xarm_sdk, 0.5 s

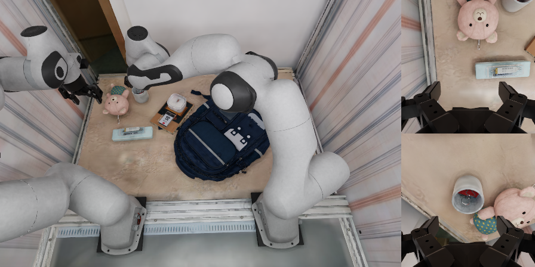R 581 274 159, 22 28 -93, -80 60 -1, 85. L 400 433 235, 0 0 -100, 0 -100 0, 85. Camera -163 -24 951, 48 1 -88, -3 -100 -2
right.set_servo_cartesian([581.2, 274.4, 158.8, -179.2, 21.1, -126.4])
right.set_gripper_position(846)
left.set_servo_cartesian([400.4, 433.3, 235.0, -180.0, 0.0, -0.3])
left.set_gripper_position(849)

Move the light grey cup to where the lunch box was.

right.set_servo_cartesian([582.8, 276.4, 157.8, -179.3, 21.3, -126.5])
right.set_gripper_position(850)
left.set_gripper_position(850)
